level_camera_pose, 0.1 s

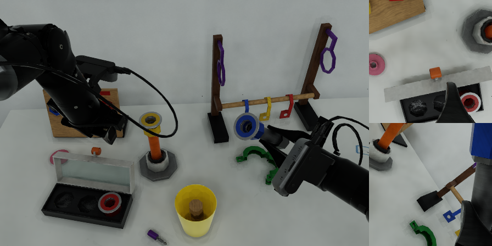R 141 427 378, -58 16 80, 50 -70 50, 22. L -174 424 397, 10 97 20, 92 -1 -40, 40. Camera 579, -3 71 70, 100 4 0
R535607344442516580550430550022 L456606349510597520592499460040

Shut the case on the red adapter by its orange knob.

R535607344442516580550430550000 L450610352504599516597500477040
